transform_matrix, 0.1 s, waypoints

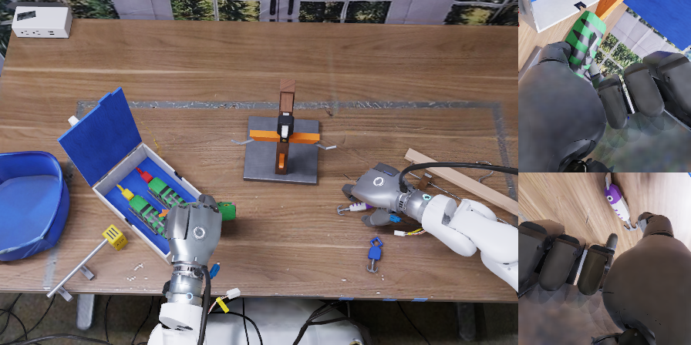R 469 -175 54, 13 -7 -99, -89 -44 -9, 36, tips -74 -139 227, -72 -184 228, -35 -148 128, -15 -150 123, 1 -156 118. L 417 163 172, 56 30 -78, 81 1 59, 27, tips -57 152 220, -57 188 220, -27 155 120, -5 155 118, 13 161 109. Camera 53 51 1195, 40 -1 -92, -1 -100 0
right matrix: 0.431 -0.892 0.134 0.469 -0.895 -0.442 -0.065 -0.175 0.117 -0.092 -0.989 0.054; gripper: 0.036; thumb: -0.074 -0.139 0.227; index: -0.072 -0.184 0.228; middle: -0.035 -0.148 0.128; ring: -0.015 -0.150 0.123; little: 0.001 -0.156 0.118
left matrix: -0.182 0.810 0.557 0.417 0.955 0.011 0.297 0.163 0.234 0.586 -0.775 0.172; gripper: 0.027; thumb: -0.057 0.152 0.220; index: -0.057 0.188 0.220; middle: -0.027 0.155 0.120; ring: -0.005 0.155 0.118; little: 0.013 0.161 0.109

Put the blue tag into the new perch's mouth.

right matrix: 0.602 -0.763 0.233 0.454 -0.773 -0.631 -0.068 -0.170 0.199 -0.139 -0.970 0.055; gripper: 0.038; index: -0.072 -0.183 0.228
left matrix: -0.183 0.812 0.554 0.417 0.955 0.012 0.297 0.163 0.235 0.583 -0.777 0.173; gripper: 0.000
